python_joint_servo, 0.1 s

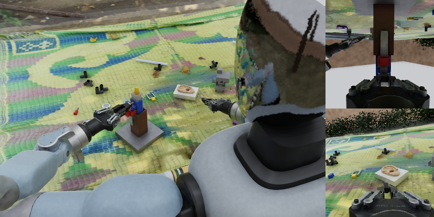R joints 17 32 -85 103 94 22 29, 621 -204 73, 90 24 -37, 18 -97 -18, 12. L joints -7 -28 65 -82 99 30 -41, 565 128 181, 44 -90 1, 90 44 1, 16. Camera -243 272 883, 71 -24 -66, -32 -95 0
right.servo_j([0.297, 0.552, -1.480, 1.802, 1.641, 0.390, 0.515])
right.gripper.move(0.012)
left.servo_j([-0.130, -0.496, 1.142, -1.429, 1.731, 0.523, -0.711])
left.gripper.move(0.016)

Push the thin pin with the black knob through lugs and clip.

right.servo_j([0.294, 0.551, -1.470, 1.853, 1.658, 0.405, 0.512])
right.gripper.move(0.000)
left.gripper.move(0.000)
